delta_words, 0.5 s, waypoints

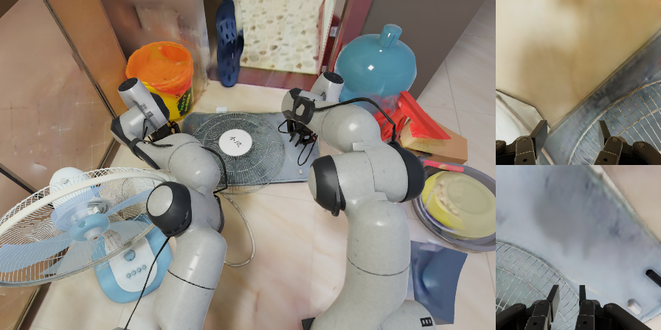R 192 1000 715, -20 98 -1, 72 14 -68, 26. L -308 1009 689, 19 98 0, 67 -13 73, 61. Camera 1080, 0 86 52, 100 0 0

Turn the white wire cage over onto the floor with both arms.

R down 15 away 3 tipaway 0 L down 15 near 1 tipaway 0 close 1
